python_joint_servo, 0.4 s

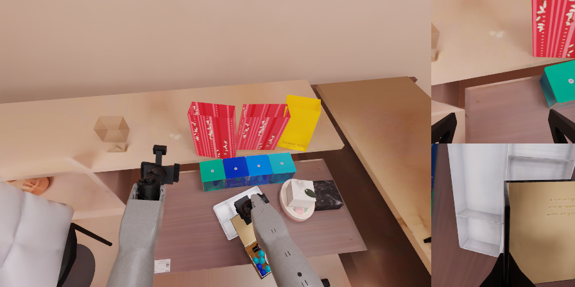R joints -2 2 16 69 -84 -13 -56, 488 -39 128, 22 14 -97, -84 -49 -26, 2. L joints -6 8 0 -101 0 44 1, 586 277 367, 76 6 -64, -3 -99 -12, 89. Torso joints -56. Base. Camera 162 57 1077, 60 2 -80, 1 -100 -2
right.servo_j([-0.029, 0.037, 0.285, 1.202, -1.474, -0.227, -0.969])
right.gripper.move(0.002)
left.servo_j([-0.112, 0.139, 0.002, -1.756, -0.004, 0.776, 0.024])
left.gripper.move(0.089)
torso.move(-0.056)
base.move(0.000, 0.000, 0.000)

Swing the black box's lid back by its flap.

right.servo_j([-0.066, 0.040, 0.290, 1.151, -1.483, -0.214, -1.000])
right.gripper.move(0.030)
base.move(0.000, 0.000, 0.001)
